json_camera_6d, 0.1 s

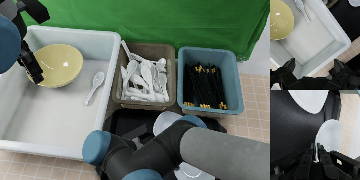R 111 227 706, 69 35 63, 72 -46 -52, 7. L -254 -51 573, 2 58 82, 67 60 -44, 85. Camera 792, 0 -57 -82
{"right": {"position": [0.111, 0.227, 0.706], "rotation": [-0.106, -0.815, 0.570, 0.718, -0.459, -0.523], "gripper": 0.007}, "left": {"position": [-0.254, -0.051, 0.573], "rotation": [0.740, -0.556, 0.379, 0.672, 0.598, -0.436], "gripper": 0.085}}

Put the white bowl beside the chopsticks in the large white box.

{"right": {"position": [0.092, 0.198, 0.691], "rotation": [0.088, -0.816, 0.571, 0.717, -0.346, -0.605], "gripper": 0.000}, "left": {"position": [-0.254, -0.051, 0.573], "rotation": [0.740, -0.556, 0.379, 0.672, 0.598, -0.436], "gripper": 0.085}}
